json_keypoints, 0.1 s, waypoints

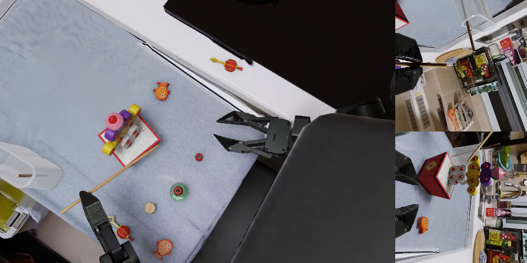R 239 -160 125, 91 33 -26, 34 -94 0, 32. L 373 122 246, 90 -42 -7, -9 -35 93, 5. Camera 176 27 926, 12 -19 -97, -84 -55 0
{"right": {"points": [130.4, -199.7, 156.4, 230.3, -135.6, 125.1, 248.1, -184.3, 125.2]}, "left": {"points": [264.9, 172.7, 253.8, 372.2, 117.5, 257.4, 374.5, 126.2, 234.0]}}

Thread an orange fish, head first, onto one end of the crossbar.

{"right": {"points": [129.9, -199.5, 156.2, 229.8, -135.2, 125.0, 247.7, -184.0, 125.0]}, "left": {"points": [294.2, 216.3, 193.6, 408.5, 183.6, 174.6, 404.3, 186.2, 155.2]}}
